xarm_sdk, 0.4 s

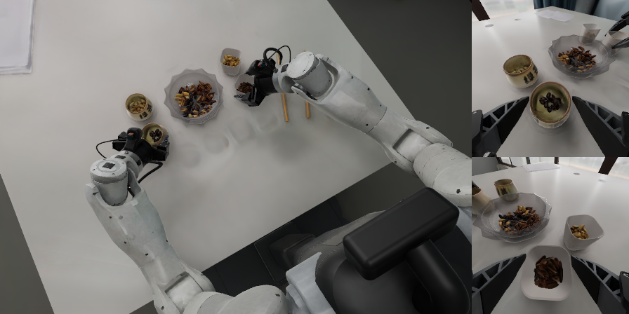R 525 -74 46, 53 46 -71, 65 -76 0, 78. L 511 243 54, 51 -48 -71, -68 -73 0, 79. Camera 150 161 941, 21 -11 -97, -48 -88 0
right.set_servo_cartesian([525.0, -73.7, 46.1, -179.7, -44.8, 40.6])
right.set_gripper_position(837)
left.set_servo_cartesian([511.5, 242.7, 53.8, 179.8, -45.0, -42.9])
left.set_gripper_position(845)

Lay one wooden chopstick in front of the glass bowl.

right.set_servo_cartesian([497.5, -97.5, 83.9, -179.8, -44.9, 40.6])
right.set_gripper_position(850)
left.set_servo_cartesian([487.0, 265.9, 89.8, 179.7, -44.9, -42.9])
left.set_gripper_position(850)
